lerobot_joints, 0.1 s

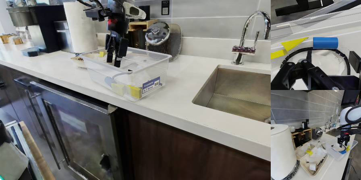R joints -3 -4 5 -134 5 116 12, 422 29 90, -26 7 -96, 24 97 0, 69. Camera 79 -456 273, 60 65 -46, 71 -70 -6
{"j1.pos": -3.5, "j2.pos": -3.8, "j3.pos": 5.1, "j4.pos": -134.5, "j5.pos": 5.1, "j6.pos": 116.0, "j7.pos": 12.3, "grip.pos": 79}

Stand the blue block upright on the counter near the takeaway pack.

{"j1.pos": -3.4, "j2.pos": -1.7, "j3.pos": 5.1, "j4.pos": -134.2, "j5.pos": 5.2, "j6.pos": 116.0, "j7.pos": 12.2, "grip.pos": 80}
